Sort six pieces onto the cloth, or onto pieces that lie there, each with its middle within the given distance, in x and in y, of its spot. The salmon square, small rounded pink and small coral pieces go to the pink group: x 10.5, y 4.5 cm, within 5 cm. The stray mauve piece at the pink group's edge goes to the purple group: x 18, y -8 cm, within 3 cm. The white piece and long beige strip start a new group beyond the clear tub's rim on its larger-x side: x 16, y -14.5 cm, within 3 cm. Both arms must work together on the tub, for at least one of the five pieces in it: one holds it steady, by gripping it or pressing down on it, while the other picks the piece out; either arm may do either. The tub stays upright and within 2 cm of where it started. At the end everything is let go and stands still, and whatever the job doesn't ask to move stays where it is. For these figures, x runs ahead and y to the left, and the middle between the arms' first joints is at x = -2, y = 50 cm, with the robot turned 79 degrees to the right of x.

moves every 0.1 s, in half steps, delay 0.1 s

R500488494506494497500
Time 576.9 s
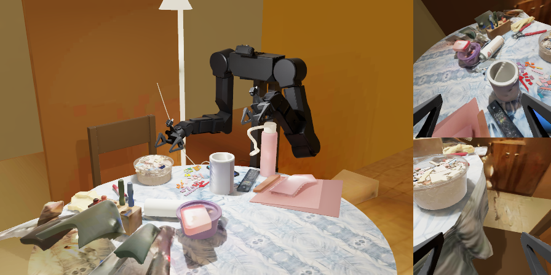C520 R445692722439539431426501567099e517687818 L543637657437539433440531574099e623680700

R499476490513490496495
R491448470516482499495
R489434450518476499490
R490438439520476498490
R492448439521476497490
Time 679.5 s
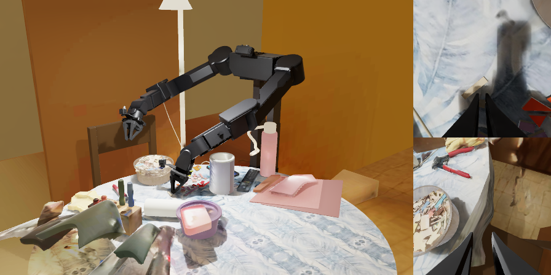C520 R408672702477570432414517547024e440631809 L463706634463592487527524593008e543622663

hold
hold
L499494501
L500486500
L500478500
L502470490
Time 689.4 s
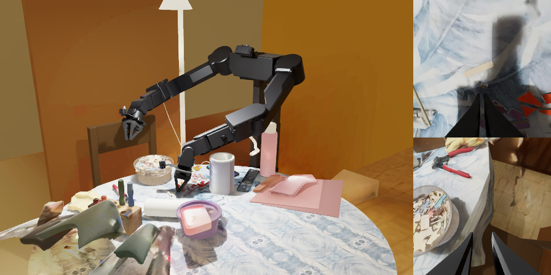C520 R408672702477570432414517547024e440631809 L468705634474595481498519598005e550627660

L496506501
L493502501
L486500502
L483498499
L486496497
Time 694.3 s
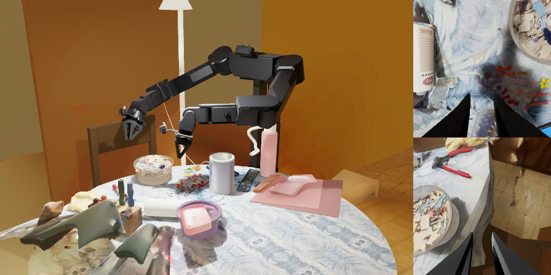C520 R408672702477570432414517547024e440631809 L470669641475595481498519598029e561616650

hold
hold
hold
hold
hold
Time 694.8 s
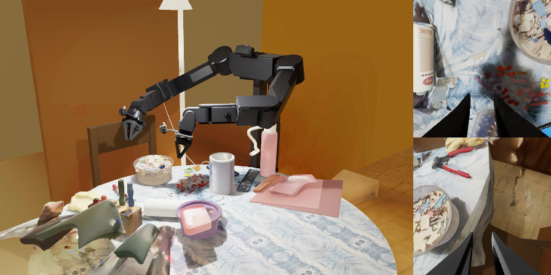C520 R408672702477570432414517547024e440631809 L470669641475595481498519598029e561616650

done
